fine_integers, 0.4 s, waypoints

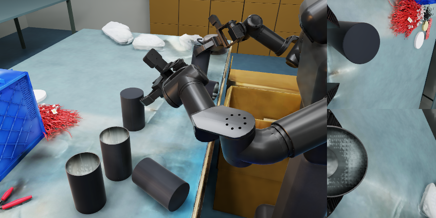R 493 -502 134, 74 -13 -66, -39 -89 -26, 89. L 610 -21 146, 70 -35 -62, -22 -93 28, 94. Camera 294 863 663, 23 -82 -53, -96 -27 -1
49312,-50246,13367,-27043,7268,-12617,8904,60985,-2077,14639,25479,-1293,11213,9419

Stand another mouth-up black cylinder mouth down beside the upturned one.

49774,-46194,17253,-23049,8634,-10915,7590,55662,-4744,15427,22068,1970,8632,9440
